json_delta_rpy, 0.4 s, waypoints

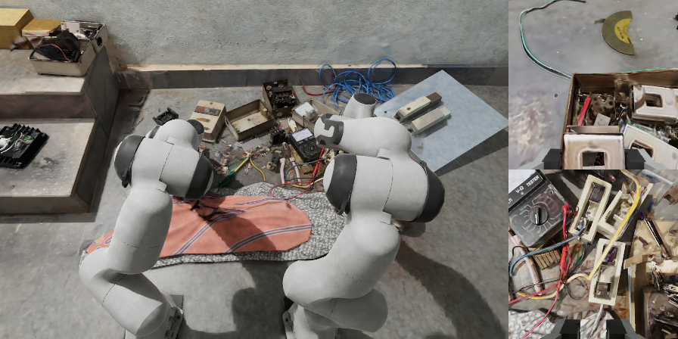R 541 -387 208, 0 0 -100, -18 -98 0, 17. L 587 255 70, 15 36 -92, 92 -38 0, 41. Camera -179 -43 1141, 56 -1 -83, 2 -100 3

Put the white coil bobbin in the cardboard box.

{"right": {"position": {"x": 0.1, "y": 0.0, "z": 0.0}, "grip": 0.24}, "left": {"position": {"x": 0.5, "y": 5.7, "z": -9.7}, "rotation": {"roll": 2.2, "pitch": -0.9, "yaw": -0.4}, "grip": 0.45}}
